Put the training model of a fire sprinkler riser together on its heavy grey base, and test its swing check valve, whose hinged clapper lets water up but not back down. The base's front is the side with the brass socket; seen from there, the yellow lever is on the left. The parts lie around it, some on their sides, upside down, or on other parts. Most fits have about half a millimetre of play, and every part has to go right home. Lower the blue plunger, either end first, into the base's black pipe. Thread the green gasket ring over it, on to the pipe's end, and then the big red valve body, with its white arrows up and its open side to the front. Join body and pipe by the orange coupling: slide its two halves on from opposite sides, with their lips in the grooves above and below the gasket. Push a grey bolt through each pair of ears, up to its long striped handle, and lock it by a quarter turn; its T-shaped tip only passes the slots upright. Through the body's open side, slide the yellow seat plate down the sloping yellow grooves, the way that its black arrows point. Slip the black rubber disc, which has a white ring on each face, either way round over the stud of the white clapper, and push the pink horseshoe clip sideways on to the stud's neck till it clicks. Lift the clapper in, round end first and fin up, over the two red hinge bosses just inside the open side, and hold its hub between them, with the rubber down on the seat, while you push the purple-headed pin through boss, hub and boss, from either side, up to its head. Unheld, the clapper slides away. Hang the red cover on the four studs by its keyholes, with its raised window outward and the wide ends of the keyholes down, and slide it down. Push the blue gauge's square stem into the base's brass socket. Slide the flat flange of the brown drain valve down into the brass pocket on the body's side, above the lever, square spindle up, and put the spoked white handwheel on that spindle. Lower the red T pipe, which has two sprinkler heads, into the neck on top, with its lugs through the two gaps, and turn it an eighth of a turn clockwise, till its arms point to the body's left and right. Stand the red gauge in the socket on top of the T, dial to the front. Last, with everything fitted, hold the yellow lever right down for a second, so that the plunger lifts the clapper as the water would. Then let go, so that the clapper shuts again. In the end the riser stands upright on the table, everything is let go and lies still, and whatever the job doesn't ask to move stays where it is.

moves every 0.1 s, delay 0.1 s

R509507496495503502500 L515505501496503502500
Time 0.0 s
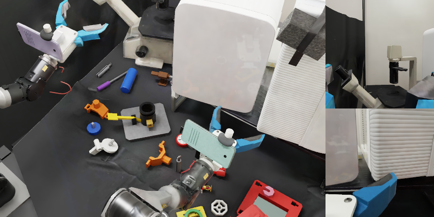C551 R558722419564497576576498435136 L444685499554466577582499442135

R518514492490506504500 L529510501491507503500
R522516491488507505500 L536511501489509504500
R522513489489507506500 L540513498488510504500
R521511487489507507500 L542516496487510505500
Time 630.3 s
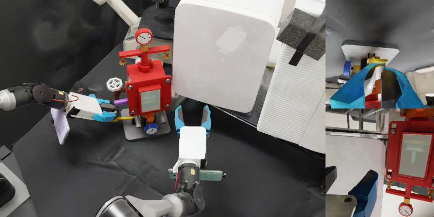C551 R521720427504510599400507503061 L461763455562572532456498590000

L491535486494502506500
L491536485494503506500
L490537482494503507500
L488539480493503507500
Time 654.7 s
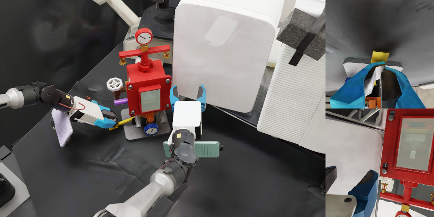C551 R518710438506528596401513502061 L459772452553581526457499590000

L459500487
L468497489
L468476486
L464456485502500497500
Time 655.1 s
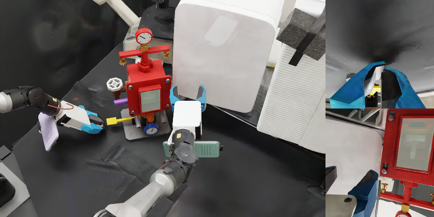C551 R518710438506528596401513502061 L446776447549584522458500591000

L471433487503499496525
L480423488504499497525
L491439495504499497515
L497460501504498497500
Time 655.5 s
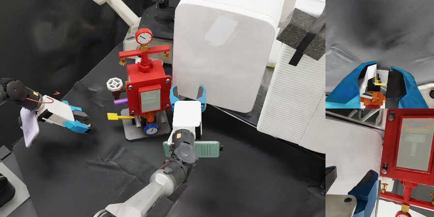C551 R518710438506528596401513502061 L437761442550584522459501591024

L500477504503498497500
L501481507504498497500
L502480508504498496500
L502480508504498496500
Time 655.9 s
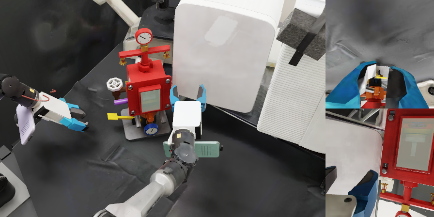C551 R518710438506528596401513502061 L437758441550584521459501591024

L502483506504498497500
L501488504502498498500
L501494502
L500498501
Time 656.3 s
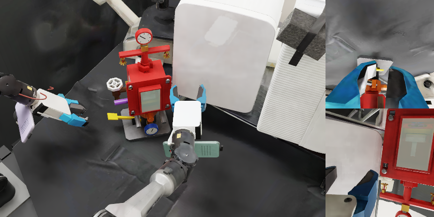C551 R518710438506528596401513502061 L437753443552582525457500590024

hold
hold
R503507493504499501500
R506513486507499502500
R503512487507499502500
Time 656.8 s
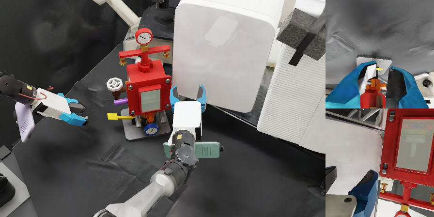C551 R518711437505527596401513502061 L437753443552582525457500590024

R504511488507499503500
R503510489508499503500
R503512488508499503500
R502510491506499503500
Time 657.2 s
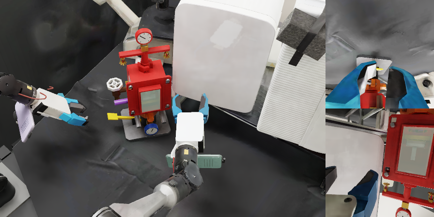C551 R520715432505519598401512502061 L437753443552582525456500590024

R503508493505500503500
R503507494504500503500
R502508493504500503500
R503508493504500503500
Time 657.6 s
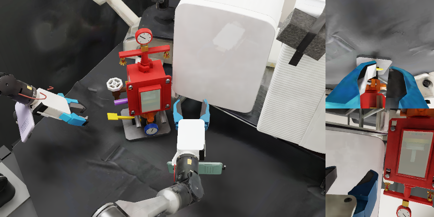C551 R520717430504515599401511503061 L437753443552582525457500590024

R503507493504499503500
R503507494505499503500
R501505495504500502500
R500503497503500502500
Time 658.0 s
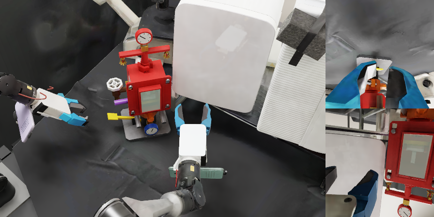C551 R521719428504512599400509502061 L437753443552582525457500590024

R501501498
hold
R501502499
R501502499
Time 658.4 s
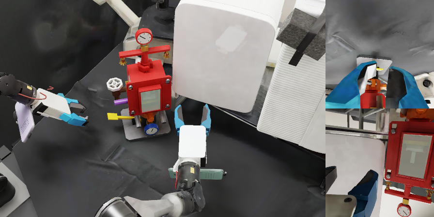C551 R521719428504511599400509503061 L437753443552582525457500590024

R500502499
hold
hold
hold
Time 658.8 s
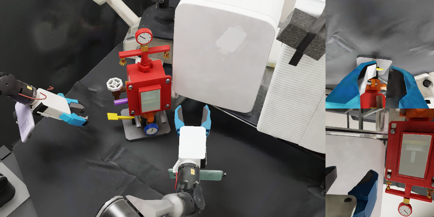C551 R521720427504510599400508503061 L437753443552582525457500590024

hold
hold
hold
hold
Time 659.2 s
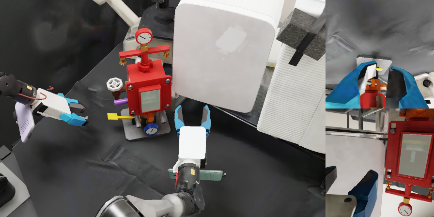C551 R521720427504510599400508503061 L437753443552582525457500590024

hold
hold
hold
hold
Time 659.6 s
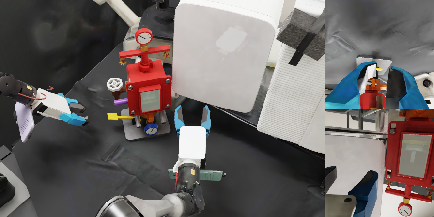C551 R521720427504510599400508503061 L437753443552582525457500590024

hold
hold
hold
hold
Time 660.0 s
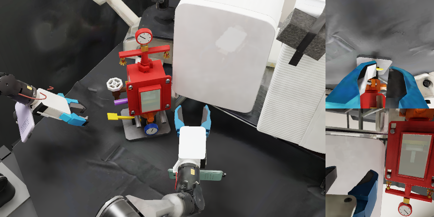C551 R521720427504510599400508503061 L437753443552582525457500590024

done
